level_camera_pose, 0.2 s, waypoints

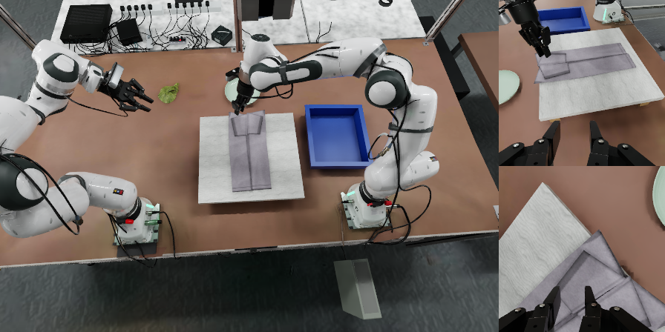R -48 999 685, -24 95 -21, 59 32 74, 31. L -397 836 599, 72 69 -10, -14 0 -99, 37. Camera 1193, 0 93 38, 100 0 0
R488750421476595479559532574031 L401709400572569490486500401037

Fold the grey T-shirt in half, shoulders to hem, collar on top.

R486752427483597481556525579031 L401709400572569490486500401036
